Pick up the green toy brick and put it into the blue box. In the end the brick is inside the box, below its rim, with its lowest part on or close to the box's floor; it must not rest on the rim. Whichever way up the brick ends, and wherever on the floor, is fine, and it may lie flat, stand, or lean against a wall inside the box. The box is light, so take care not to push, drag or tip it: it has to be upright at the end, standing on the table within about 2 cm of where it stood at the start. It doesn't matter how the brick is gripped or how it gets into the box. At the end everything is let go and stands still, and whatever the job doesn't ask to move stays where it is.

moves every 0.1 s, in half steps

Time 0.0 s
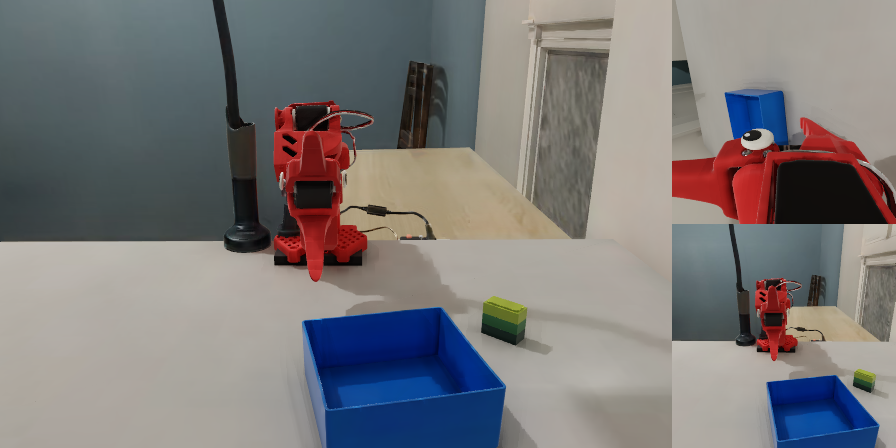C518 R495544357503570429497572570114

R509498496506502491460
R516496491514506485460
R538496486529508472460
R554494480541516466460
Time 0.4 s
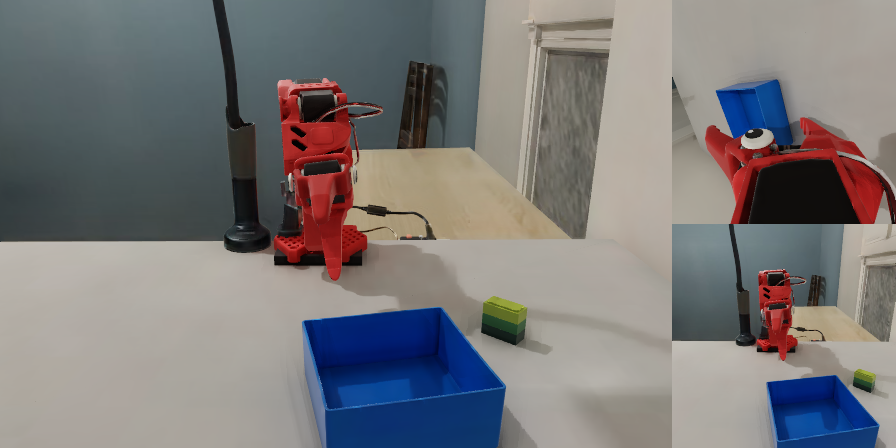C518 R500544355510579439512560579067

R572496480553522465468
R584498482560530473480
R592506494563532484493
R595510499558536497500
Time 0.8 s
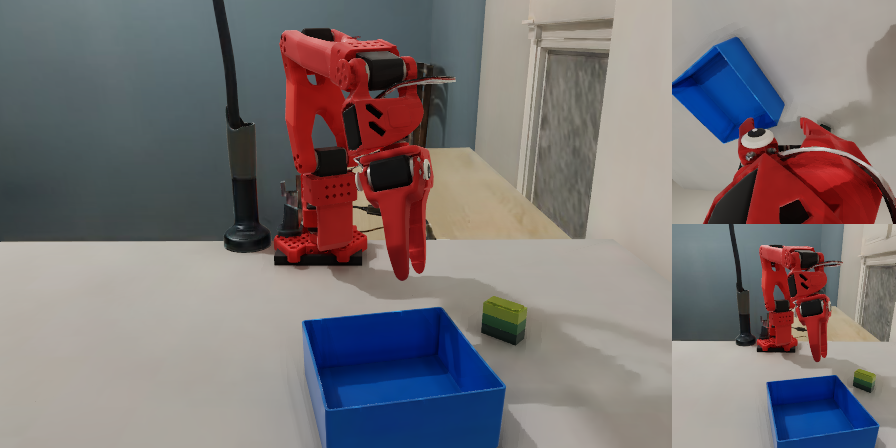C518 R517544352515595472541520589042

R588514508550534507500
R581516514542532514500
R560518514527524514500
R547516511518516512500
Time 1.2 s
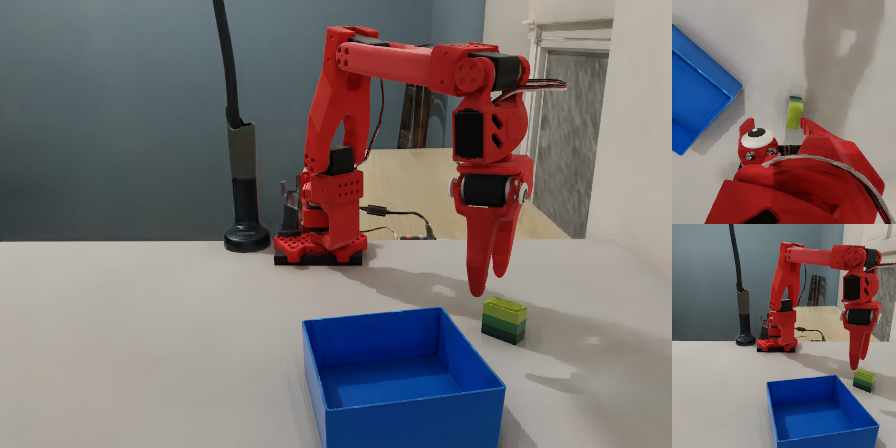C518 R532547355504600496559501581041

R525512508512512509500
R515506506505506505500
R505502503
hold
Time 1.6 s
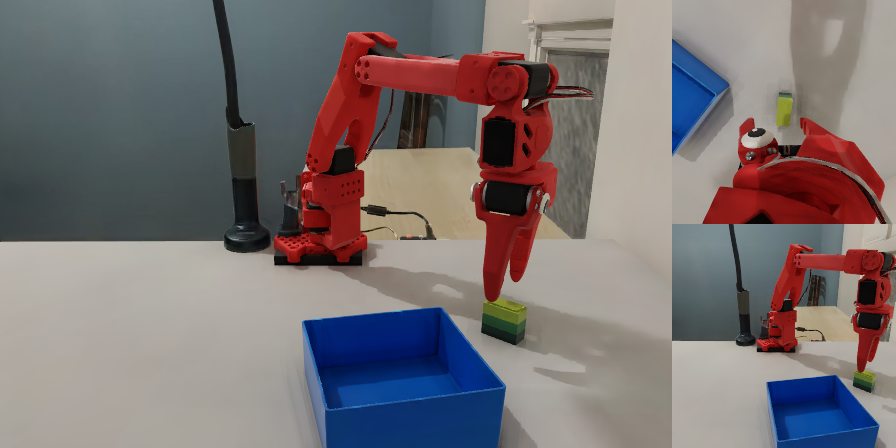C518 R535548355501600499562500578041

hold
hold
hold
hold
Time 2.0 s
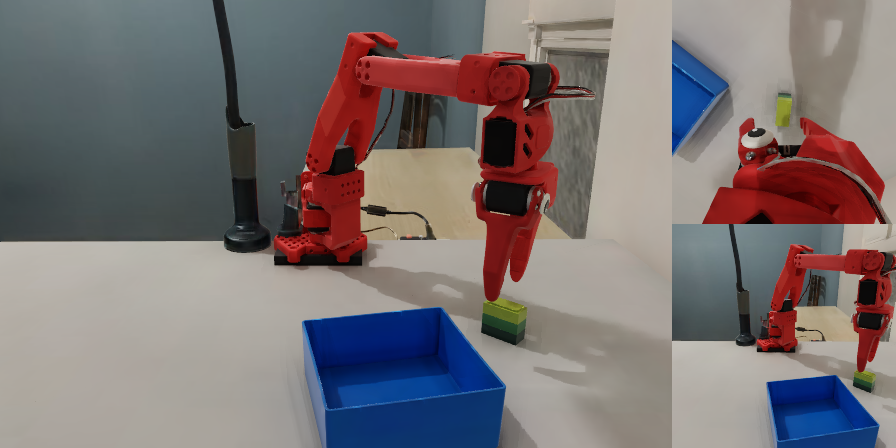C518 R535548356501600499562500578041

hold
hold
R500516500
R502530500
R500540500
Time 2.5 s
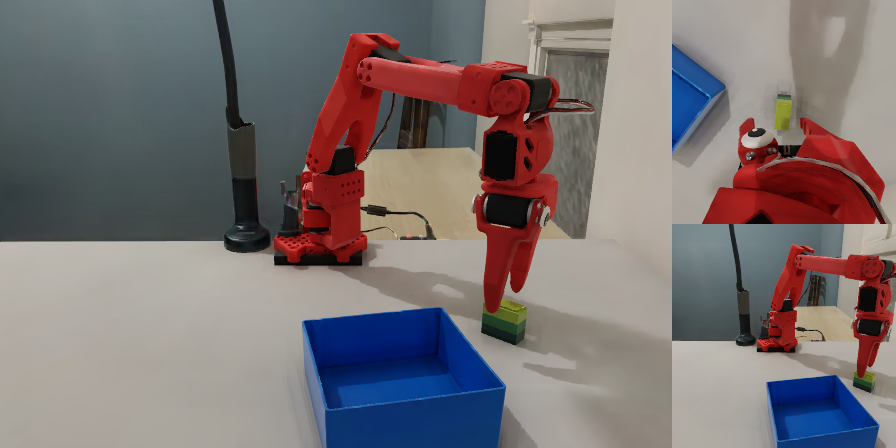C518 R535551355501600499562500578041

R500538500
R496530499
R495520497
R495512495500500500460
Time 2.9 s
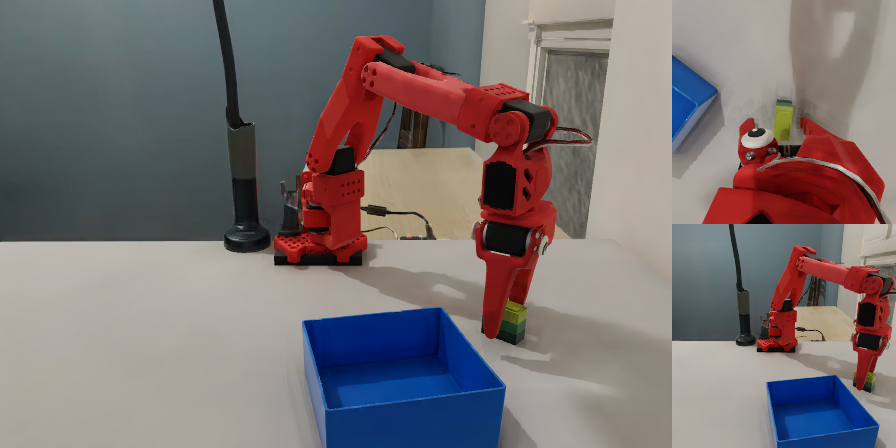C518 R535556355500600500562500578036

R495508495500498500460
R495504497500500500471
R495504497500500500486
R497504497500500500486
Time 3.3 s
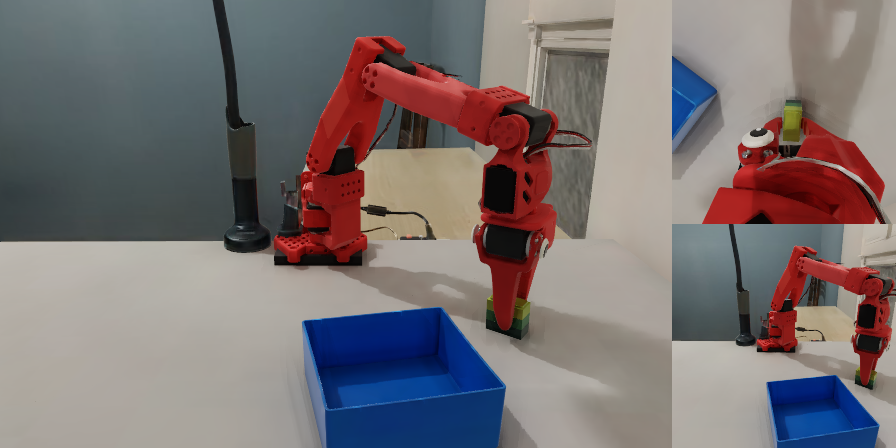C518 R535557355500600499562500578015

R495504497500500500486
R495504497
R496502499
R496502499
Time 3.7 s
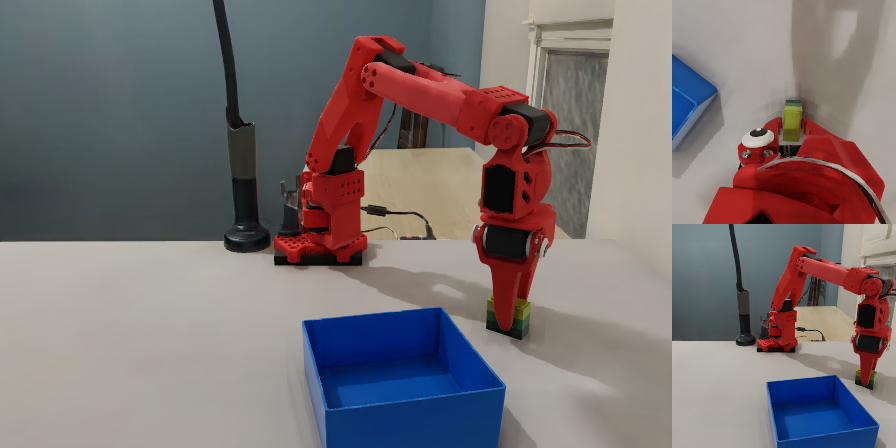C518 R535557355501600499562500579015

hold
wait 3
R497476497
R495450495500504500490
R488420473490514491490
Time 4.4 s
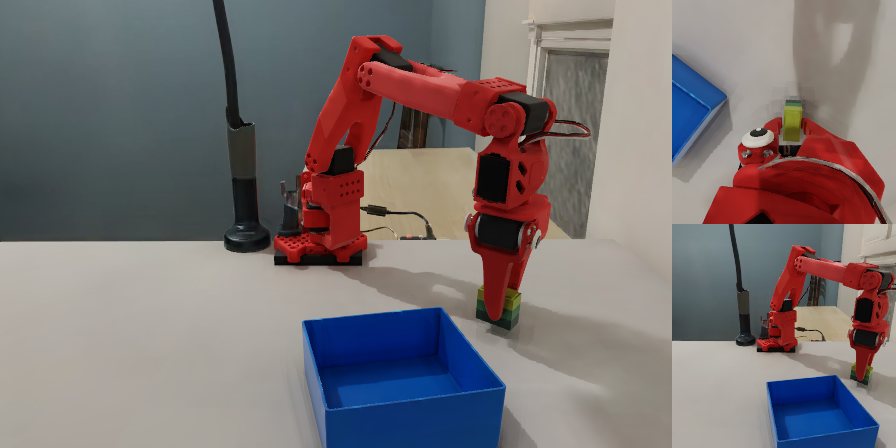C518 R533552355499600502564500577015

R480402454481522483490
R453422436477536482490
R439448426475542484490
R423476431484544490490
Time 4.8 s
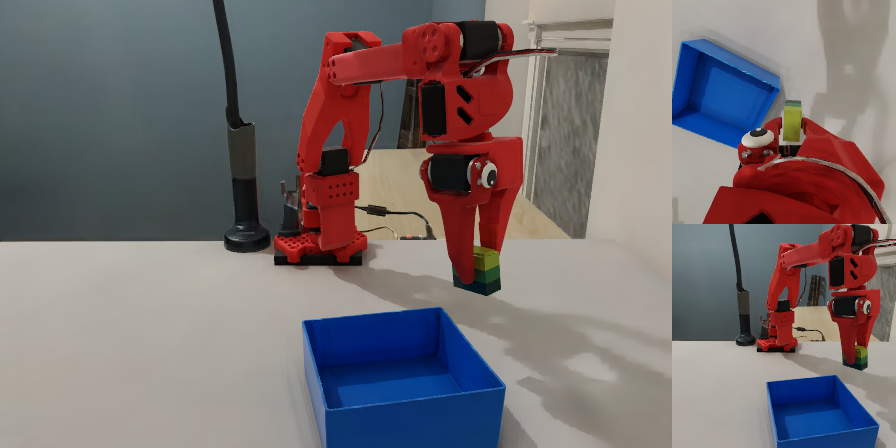C518 R522540341507599487582502558015

R422492439489542495490
R434510458496534499490
R451510470498524500490
R473506484500514500490
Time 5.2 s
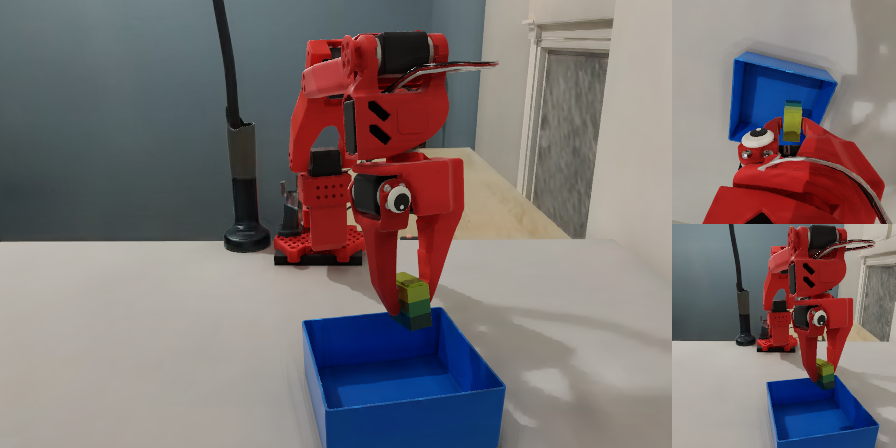C518 R509542334504599485592502538015

R484502488498508500490
R497496493
R501494496
R505490497
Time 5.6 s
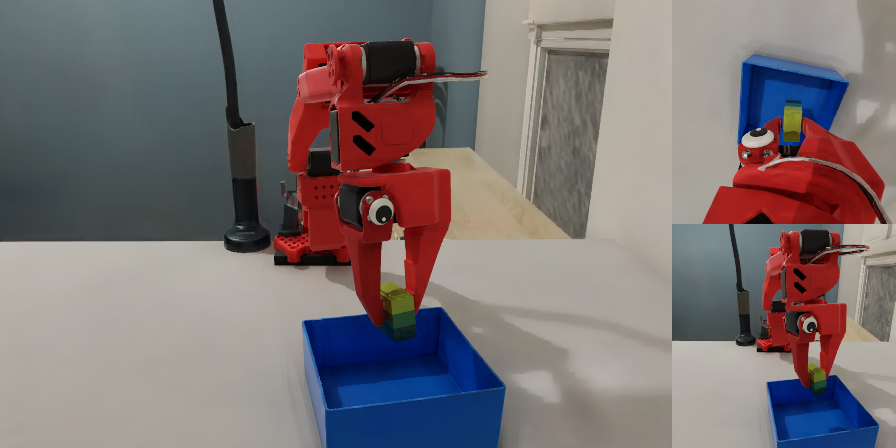C518 R507543333504599486593502536015

R505490497
R505492497
R505492497
R505492497
R504494499
hold
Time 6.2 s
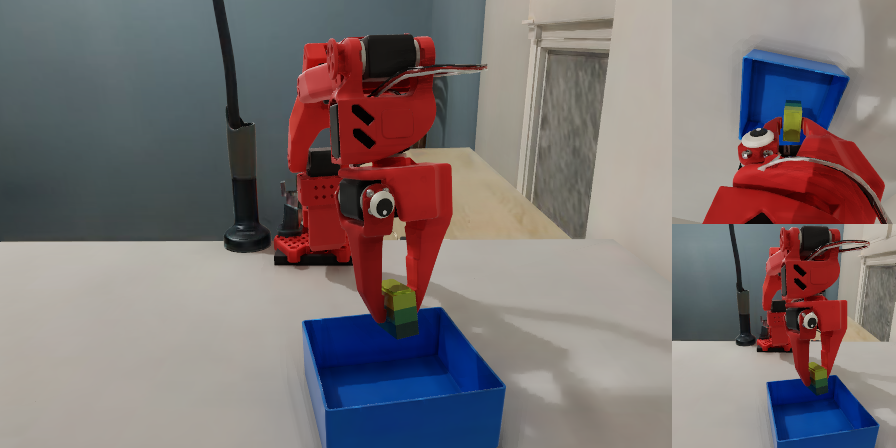C518 R507542332504599484593502536015

hold
hold
R502522502506500501490
R503542503510498502490
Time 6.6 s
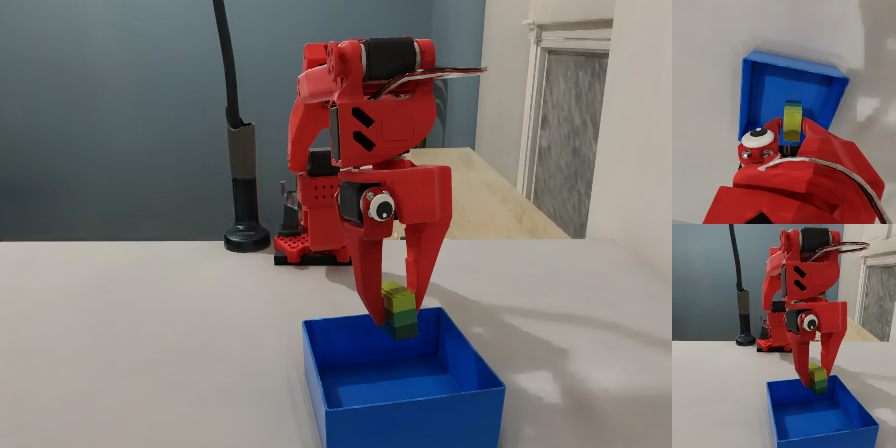C518 R507544333504599485593502536015

R503554503514498503490
R502556502514500503490
R502544500510500502490
R502532500508498502490
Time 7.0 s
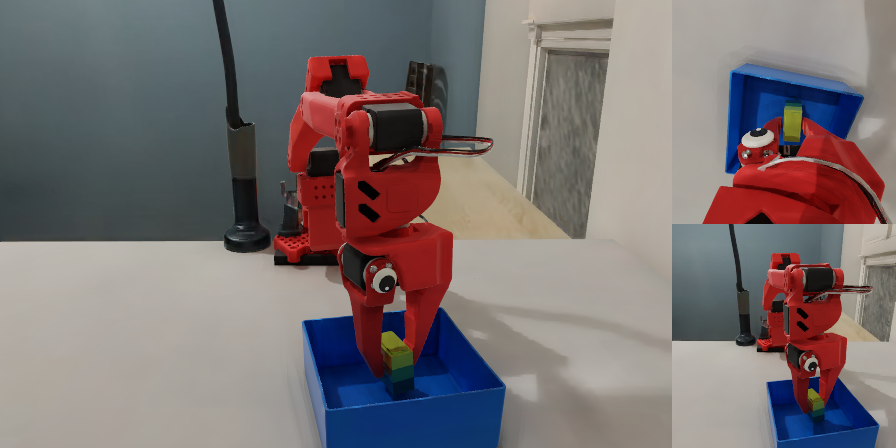C518 R507554333501600495593501536015

R502518498
R503508497
R506504499500500500516
R508502500500500500516
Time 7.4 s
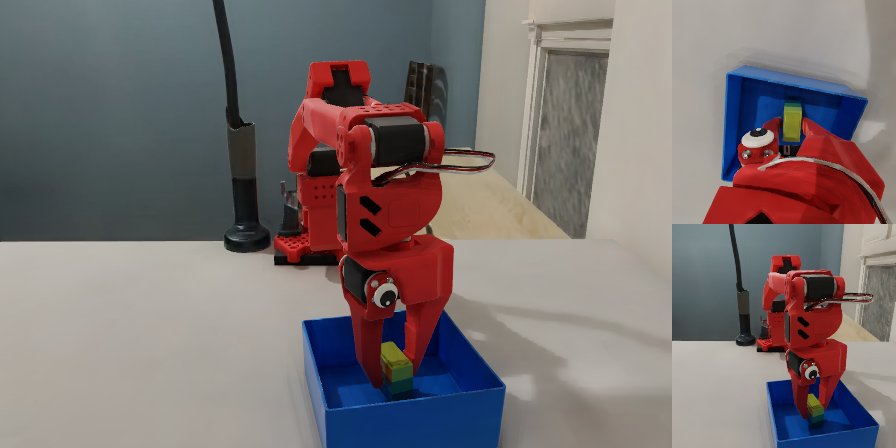C518 R508556334501600497593500537021

R508490500498500500514
R504476499494500499500
R504450501488500497500
R502428502482500496500
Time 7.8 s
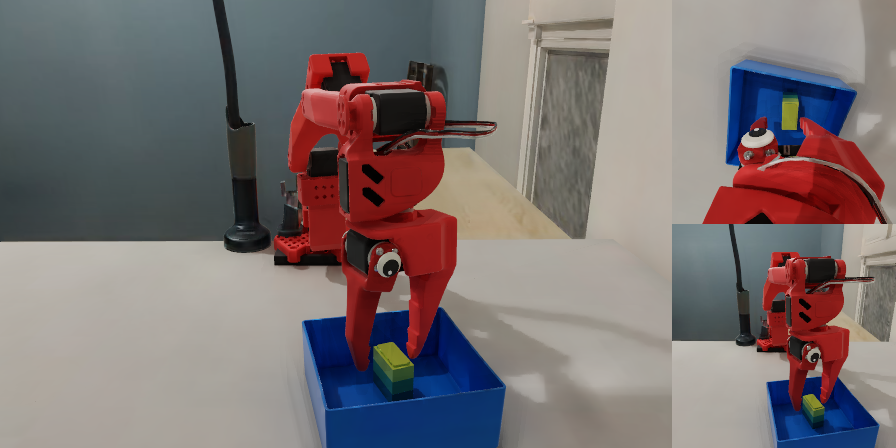C518 R508549333503600491593501537029

R502430511484500496513
R500442518488500497513
R500462518492500498509
R500476516
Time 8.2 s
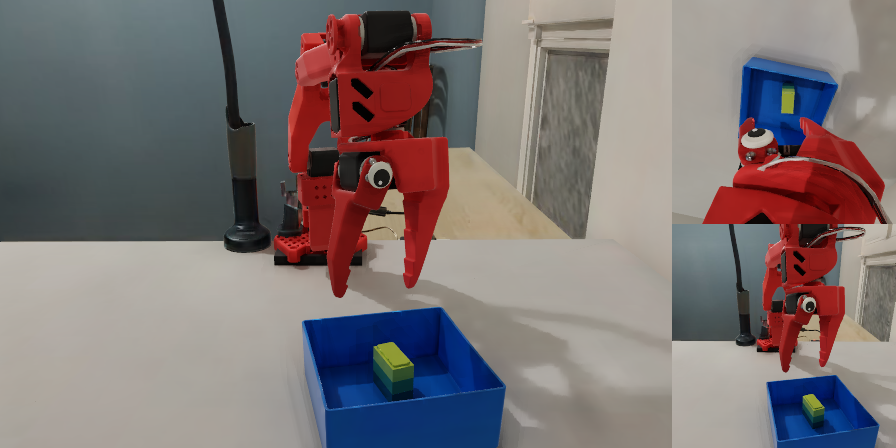C518 R508539336505599483593502537041

R502490511
R503496505
hold
hold
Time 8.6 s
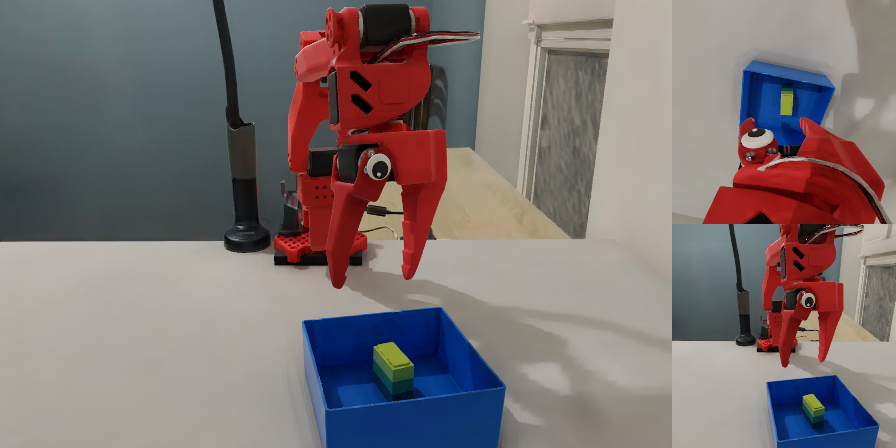C518 R507538337505599484593502537041

hold
hold
hold
hold
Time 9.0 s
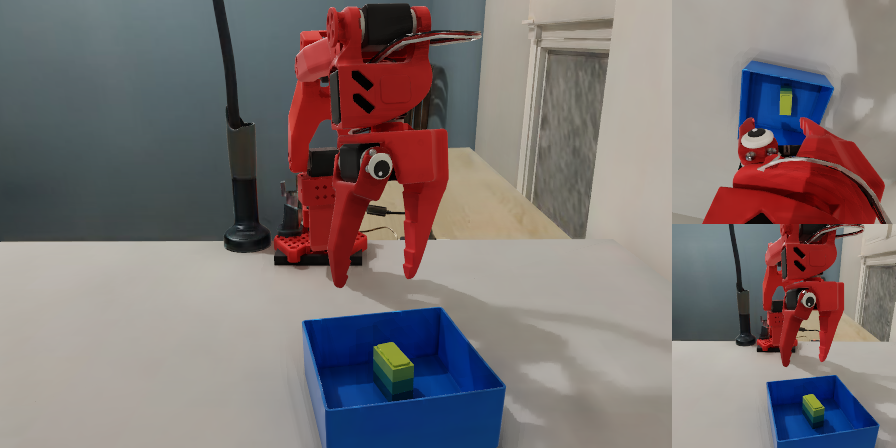C518 R508538337505599484593502537041

hold
hold
hold
hold
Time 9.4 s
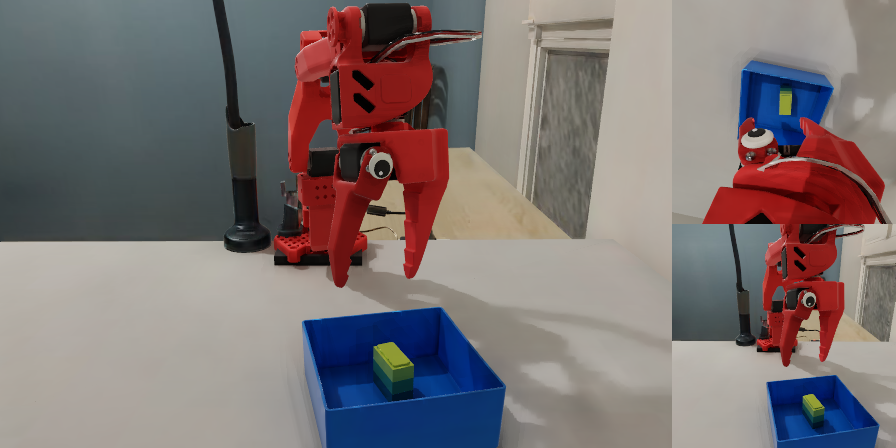C518 R508538337505599484593502537041

hold
hold
hold
hold
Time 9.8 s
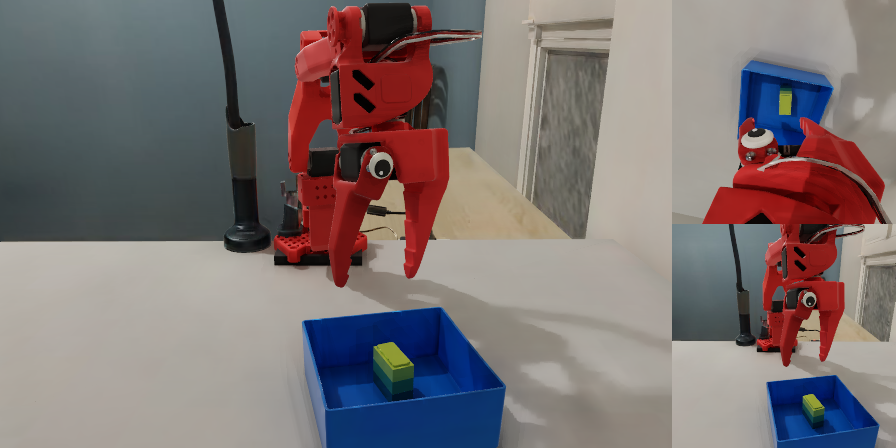C518 R508538337505599484593502537041

hold
hold
hold
hold
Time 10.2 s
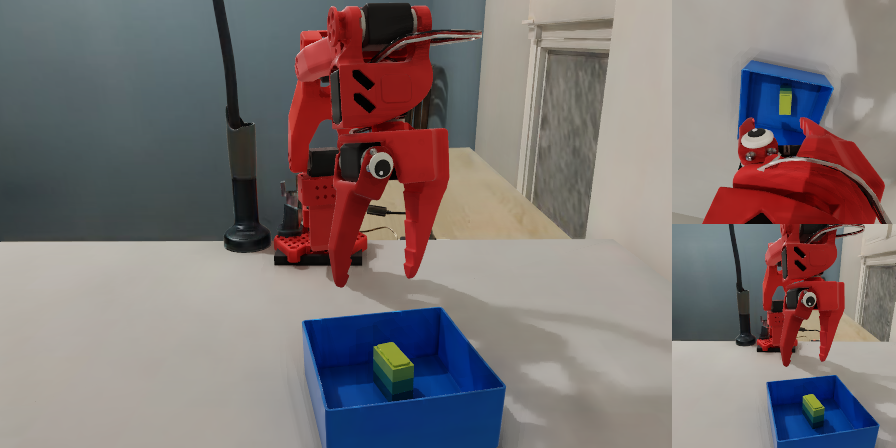C518 R508538337505599484593502537041

done
